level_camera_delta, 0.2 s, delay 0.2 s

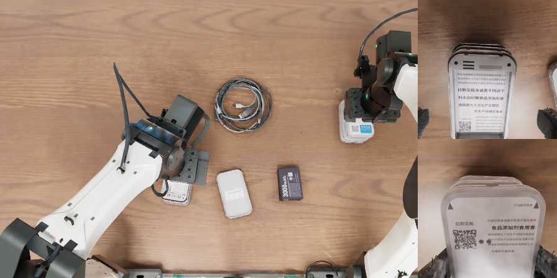R 331 839 344, 0 100 6, 100 0 -2, 60. L -81 800 208, 6 99 10, 99 -4 -14, 79. Camera 890, -2 95 33, 100 2 0

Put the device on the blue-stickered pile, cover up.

R499503499500500501497 L500500500500500500501
